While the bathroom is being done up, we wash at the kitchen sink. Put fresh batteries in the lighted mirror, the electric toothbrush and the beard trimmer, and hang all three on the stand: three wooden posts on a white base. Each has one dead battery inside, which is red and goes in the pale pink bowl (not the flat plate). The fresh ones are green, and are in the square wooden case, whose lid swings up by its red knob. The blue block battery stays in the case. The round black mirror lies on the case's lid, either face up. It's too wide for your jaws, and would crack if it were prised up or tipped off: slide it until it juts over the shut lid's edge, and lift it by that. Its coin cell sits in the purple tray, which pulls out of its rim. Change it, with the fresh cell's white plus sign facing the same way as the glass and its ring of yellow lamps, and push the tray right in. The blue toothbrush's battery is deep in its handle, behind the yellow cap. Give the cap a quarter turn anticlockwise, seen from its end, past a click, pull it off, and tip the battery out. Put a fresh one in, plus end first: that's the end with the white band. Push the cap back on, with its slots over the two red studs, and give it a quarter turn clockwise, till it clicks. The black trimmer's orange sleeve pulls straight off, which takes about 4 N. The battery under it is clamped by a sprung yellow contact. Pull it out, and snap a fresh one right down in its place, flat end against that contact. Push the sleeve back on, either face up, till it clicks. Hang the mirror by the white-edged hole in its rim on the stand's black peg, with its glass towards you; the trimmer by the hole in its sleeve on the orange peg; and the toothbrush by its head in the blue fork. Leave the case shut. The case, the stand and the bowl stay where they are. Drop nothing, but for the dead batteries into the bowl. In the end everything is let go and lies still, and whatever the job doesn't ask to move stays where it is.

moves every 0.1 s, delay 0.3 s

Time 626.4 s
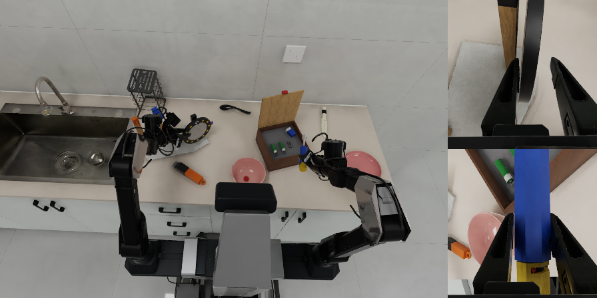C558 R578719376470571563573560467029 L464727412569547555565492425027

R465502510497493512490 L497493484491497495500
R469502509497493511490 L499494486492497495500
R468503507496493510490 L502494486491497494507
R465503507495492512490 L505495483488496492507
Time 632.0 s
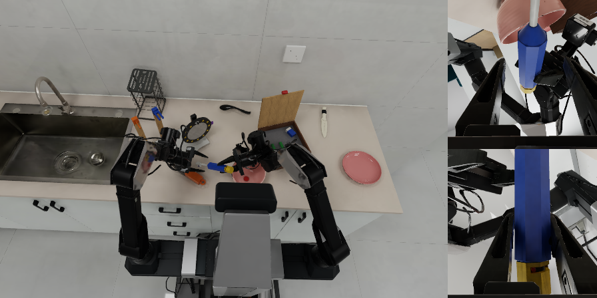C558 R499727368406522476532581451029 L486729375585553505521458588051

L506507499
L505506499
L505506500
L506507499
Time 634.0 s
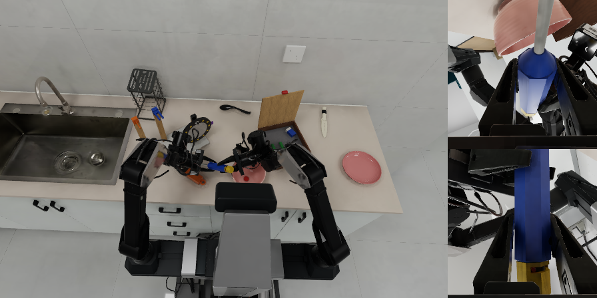C558 R499727368406522476532581451029 L494735375584554506521458588029

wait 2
R500500500500500500515
R500500500500500500515
R500500500500500500513
L502498500
L502498500
L501498501
hold
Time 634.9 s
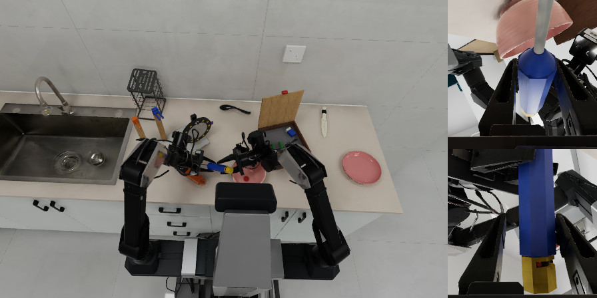C558 R499727368406522476531582451043 L494736375583555506521458588029

hold
hold
R505499502501502499500
R511498504501504499500
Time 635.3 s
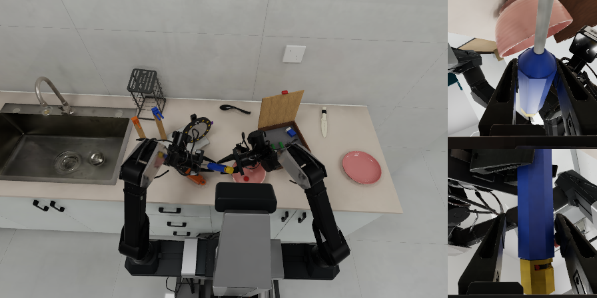C558 R499727368406522476531582451043 L494735375584555506521458588029

R519494504503507497500
R525493505504510495500
R524489502505513494500
R521488498506514493500
R517487493506514492500
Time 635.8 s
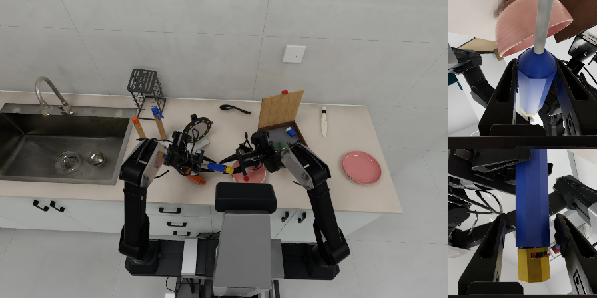C558 R504726369405527484531582452043 L494735375584555506521458588029

R515486491506514492500
R512486489507514493500
R510486487507514493500
R507488485506514492500
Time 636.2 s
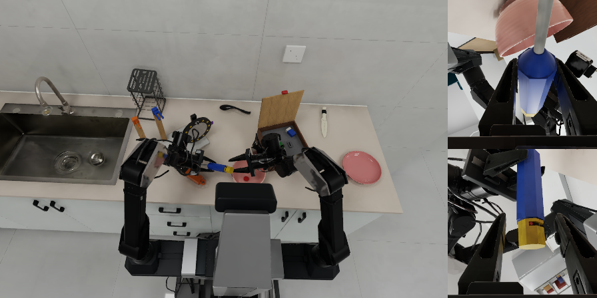C558 R512723369408539507531582452043 L494735375584555506521458588029

R505488484506514492500
R503489484505513493500
R502490484505512493500
R501493488503508495500
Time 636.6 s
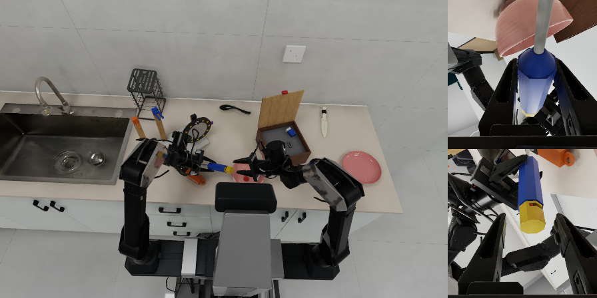C558 R515719365417548530530582452043 L494735375584555506521458588029

R500494490502504497500
R501498495501502498500
R501500497
hold
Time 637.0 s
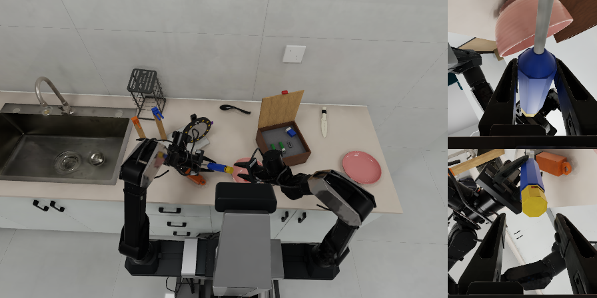C558 R516716361426552543530583453043 L494735375584555506521458588029

hold
hold
hold
R498504502
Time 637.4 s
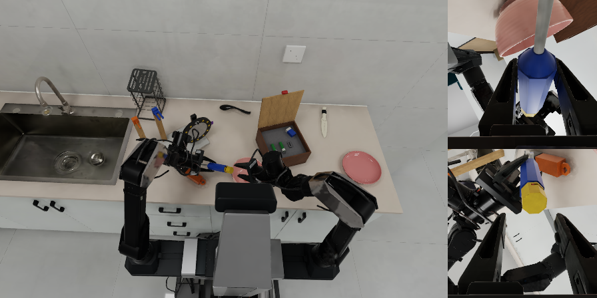C558 R516716361426552543531583453043 L494735375584555506521458588029

R494506503500501501500
R488511506
R484516507499500501500
R484517508
R485514509
R489509507
R492505504
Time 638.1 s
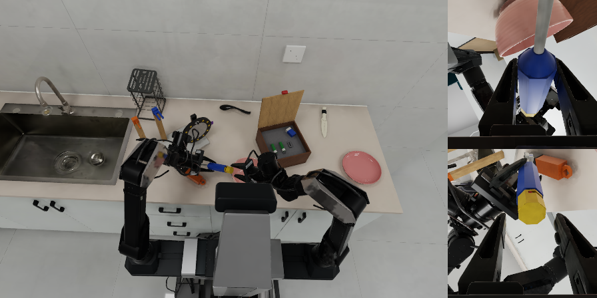C558 R511721363426552543529582452043 L494735375584555506521458588029

R496502502
R498500502
R499500502501500501460
R499500502501500501460
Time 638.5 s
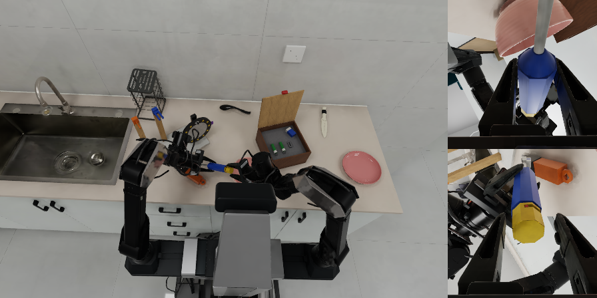C558 R508723364426552543530582451043 L494735375584555506521458588029

R499500501500500500471
R500501501500500500474
R500501501500500500474
R500501500500500500474
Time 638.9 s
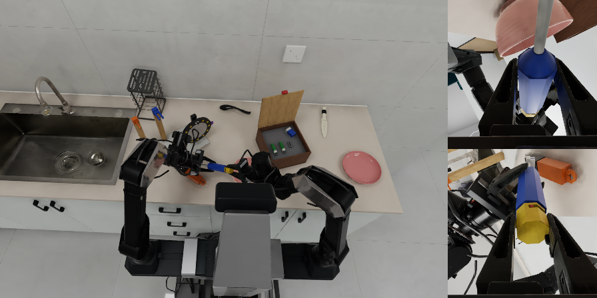C558 R508723365426551544529583452026 L494735375584555506521458588029

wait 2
R500500500504497498490
R500500500507495496490
R500500500514491492490
R500500500520486488490
R500500500523484486490
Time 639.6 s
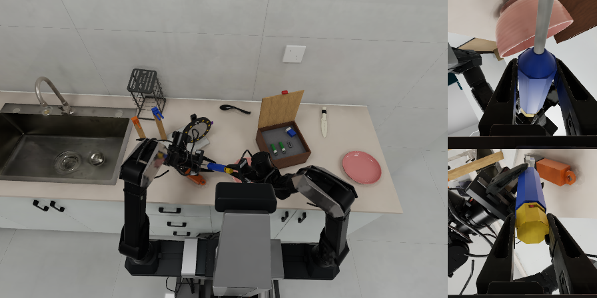C558 R508723365426551544533584457026 L494736375584555506521458588029

R500501500524483486490
R500500499525483486490
R500500499525483486490
R500500499525483485490
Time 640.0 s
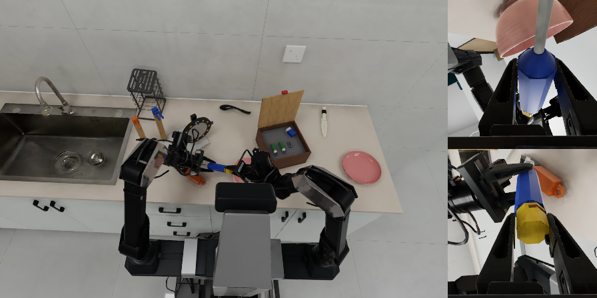C558 R508723365426551544555583496026 L494736375583555506521458588029

R500500500525483485490
R500500500525483486490
R500500499525483486490
R500500499523484486490
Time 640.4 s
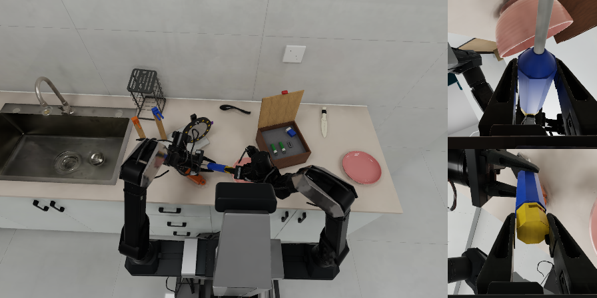C558 R508723365426551544567562540026 L494736375583555506521458588029

R500500499522485487490
R500499499516489491490
R500499499510493494490
R500499499505496497490
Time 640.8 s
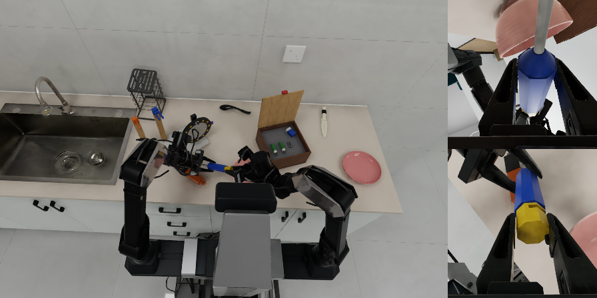C558 R508724365426551544563528573026 L494736375583555506521458588029

hold
R502499498
R505498498
R508496496
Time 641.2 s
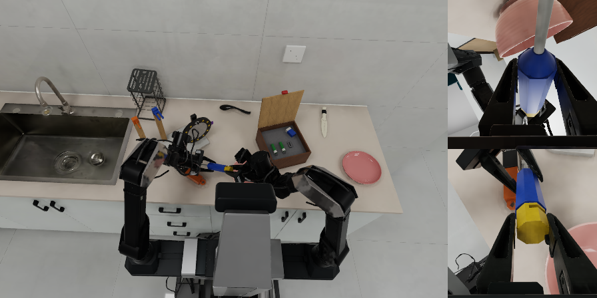C558 R508723365426551544559519578026 L494736375584555506521458588029

R510494495
R508494495
R510493495 L497502502
R512492494 L497502502
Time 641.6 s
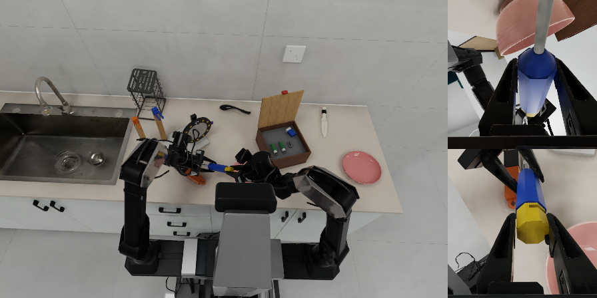C558 R509722364426551543559519579026 L495735374584554504522458588029

R511492494
R509492495
R505495497
R503497498
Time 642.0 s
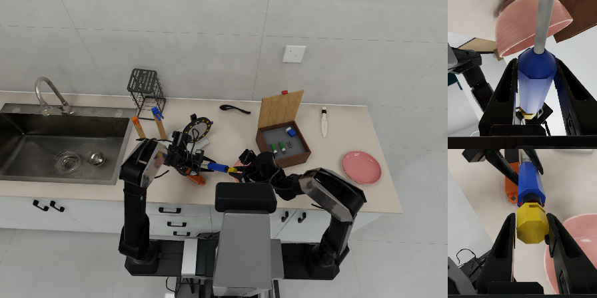C558 R512720362426552543559518579026 L494735375584555506521458588029

R501499499
hold
hold
hold
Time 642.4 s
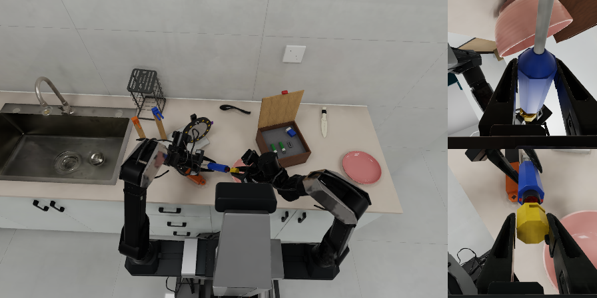C558 R513720361426551543559518579026 L494735375584555506521458588029

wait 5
R506503502498502498490
R512507503498503496490
R522513504497504491490 L502502503501500502490
R530517504495505488490 L504503505502499504490
R524512504496505491490 L504502506502499504490
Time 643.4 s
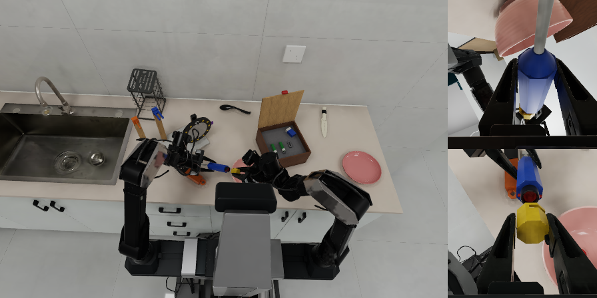C558 R516721361428554543560518578026 L494735375584555506521458588029

R524511503497505491490 L507503508504500507490
R529514500495504489490 L509506513506500511490
R529514500495504490490 L511505512505500510490
R529511499495504490490 L511504512506500510490
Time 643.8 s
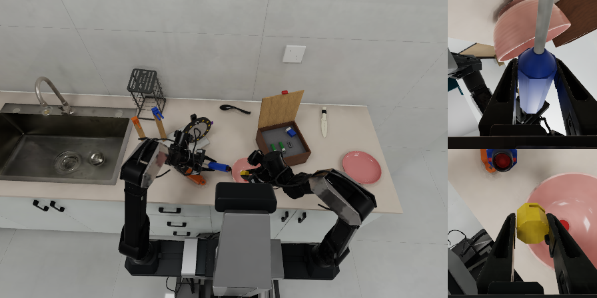C558 R526727361439567543566513574026 L495737377579560509523457588029

R532512496494504489490 L511505513507500512490
R530511496494504489490 L512503511506500511490
R529512497494504489490 L512502511507500511490
R530516497493504488490 L512501512508500513490
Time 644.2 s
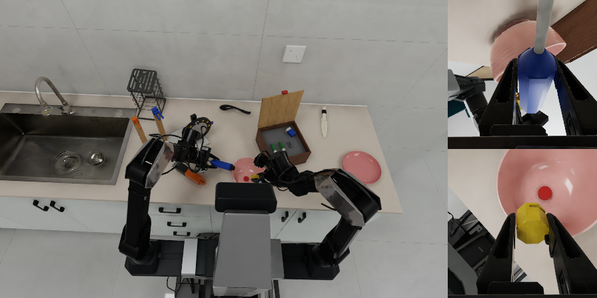C558 R538733359452579538571509569026 L498739381569571515529454584029

R525514498493503490490 L511500510507501510490
R524516500492503490490 L511498509507501511490
R527521501490503487490 L509498510509500514490
R520517501492503490490 L510496507507501509490
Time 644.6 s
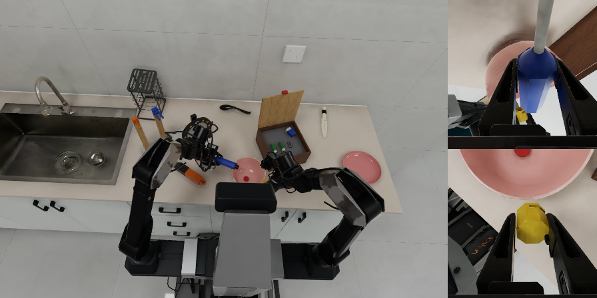C558 R549739357466589532575505566026 L502740385557579522536452580029

R520517500491502491490 L509493503506501509490
R526519499489502488490 L505491503508500514490
R520514500492503491490 L506492502506501509490
R519515498491502492490 L508490500505501508490
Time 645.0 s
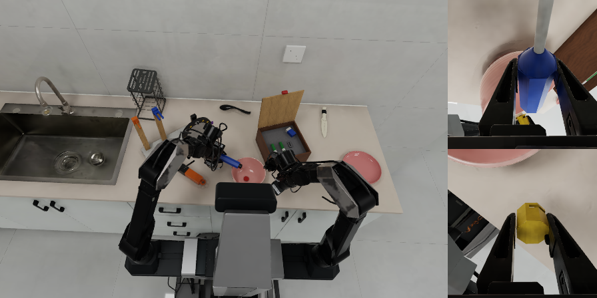C558 R558745356479595522577502564026 L503739388543585529543452576029

R524517495489501490490 L504489500507500512490
R524523495489502490490 L506486500509501514490
R518525495491501493490 L507485498509502514490
R510523497495500496490 L506485499508501514490
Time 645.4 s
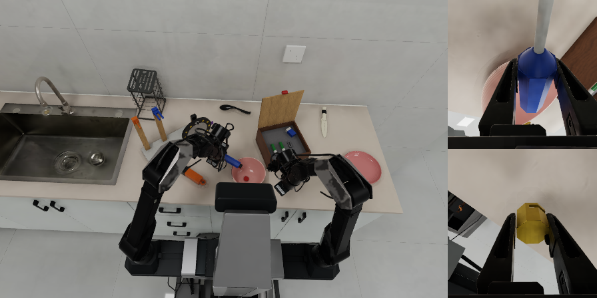C558 R567751355493599508578500562026 L504736388528588537551453572029

R504520500 L506487500508501514490
R501514500 L506490500506501510490
R501508500 L505494499504501506490
R501504500500500499517 L502497501502500503490
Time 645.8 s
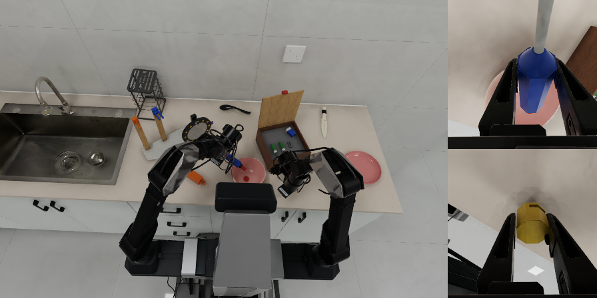C558 R571759354498600501579501561026 L505730388511588547561457566029

R501502501500500499517
R501502501500500500514
hold
hold
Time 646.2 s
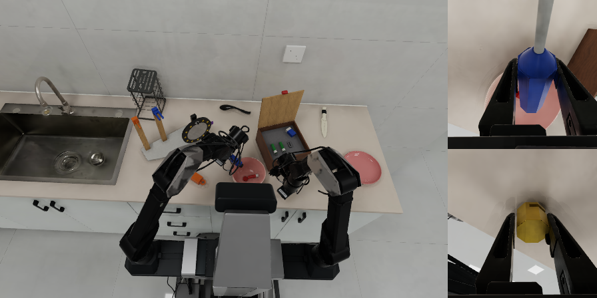C558 R571760354499600501579501561039 L506729387507587549563458565029

hold
hold
hold
hold
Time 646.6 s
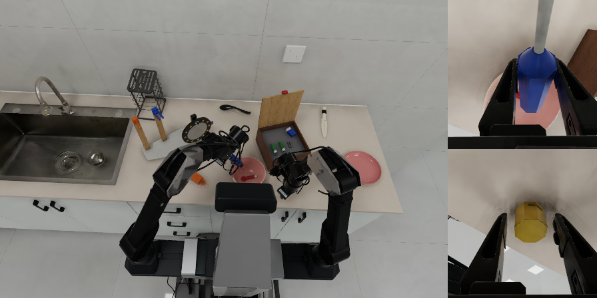C558 R572761354499600501579501561041 L506729388507587550563458565029

R499494500
R499488501
R495477505502502500500
R491469512504503501500
R489468521505505502500
R488470527506507503500
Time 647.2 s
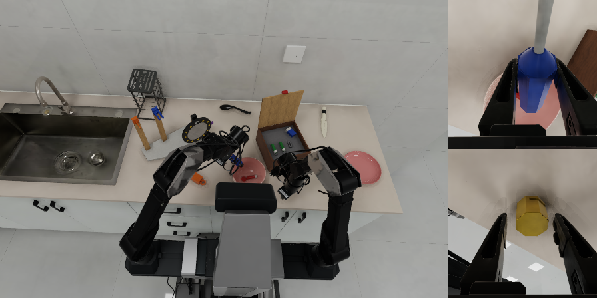C558 R572758353500600499580501560041 L506729388507586550563458565029

R489476525506506502500
R493478527505506502495
R495478530505508503495
R495477533506509503500
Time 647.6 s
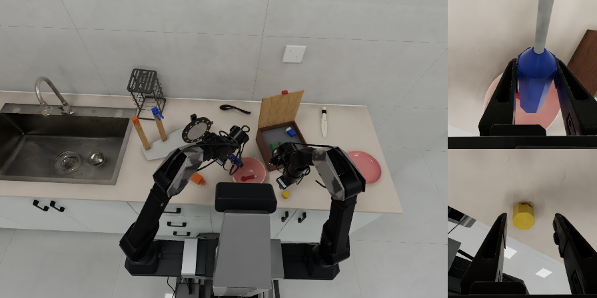C558 R568747362497600506584499554041 L506729388507586550563458565029

R498477532506509503500
R498476532506508503500
R499477531506509503500
R497483534506509503500
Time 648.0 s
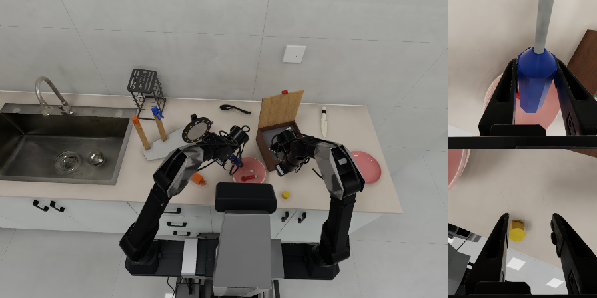C558 R566738373495599514589498545037 L506729388507586550563458565029

R495490536505508503500
R496496529503506502500
R495504523502504501494
R494509519501503501494
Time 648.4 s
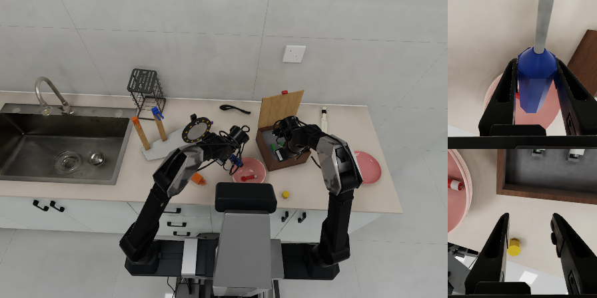C558 R565731386493597523594499534037 L506729388507586550563458565029

R493510517501503501500
R494509515
R495506513502501501500
R496504509
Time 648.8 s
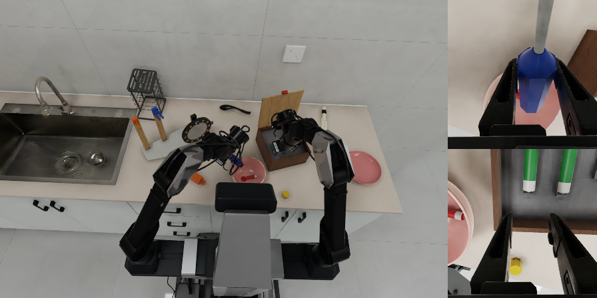C558 R563733394492597525595500530031 L506729388507586550563458565029

R497503507
R496503507501502500500
R496504507
R496504506
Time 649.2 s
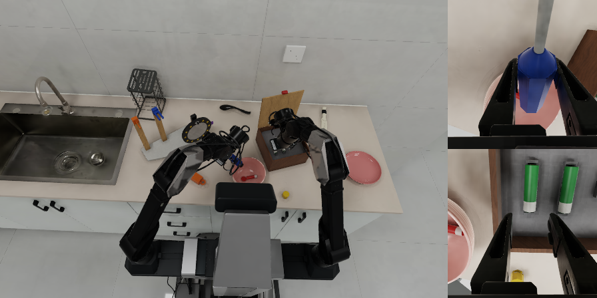C558 R562735398492596526596500530031 L506729388507586550563458565029

R497504506
R498502504
R499500502
hold
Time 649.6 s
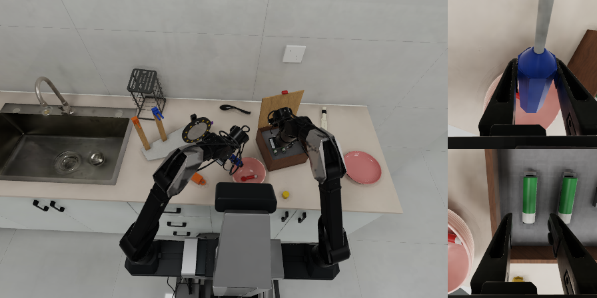C558 R561737400493596527596500528031 L506729388507586550563458565029

hold
hold
hold
R500503500500501501500 L499500500499500498490
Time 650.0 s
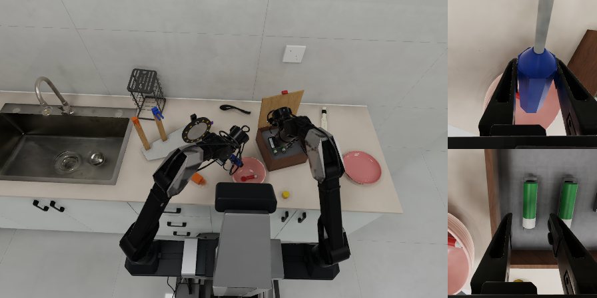C558 R561737401493596527596500528031 L506729388507586550563458565029

R500506500 L497501500498499496490
R499511501 L496503500494499491490
R499514502 L494503500492499488490
R499515503 L492501502491497485490
R499514502 L492501500490497484490
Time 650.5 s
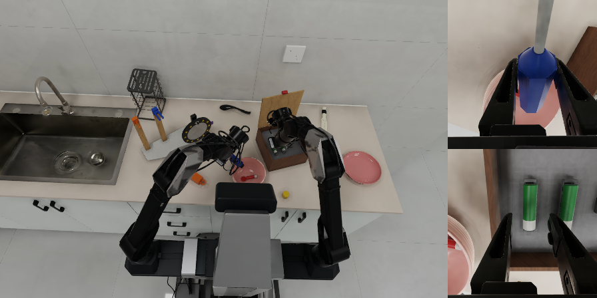C558 R561739402492596528596500527031 L507730387512588546562457566029

R499510502 L492500499491498484490
R500507501 L492498499491498484490
R500504501 L492498498491498484490
L491498498492499484490
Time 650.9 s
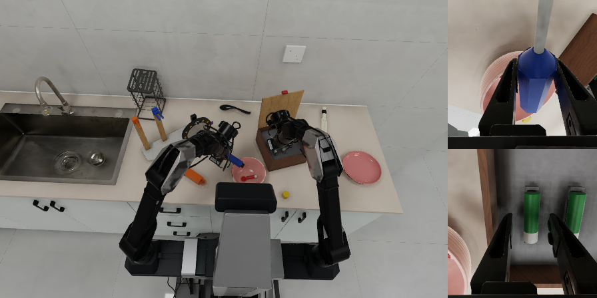C558 R560743403492596528596500527031 L506731386531589534551455573029

R499501500500500501468 L491504496492499484490
R499500500500500501468 L490510496492499483490
R499500500500500501483 L489515493492499483490
R499500500500500500487 L486517491492499484490
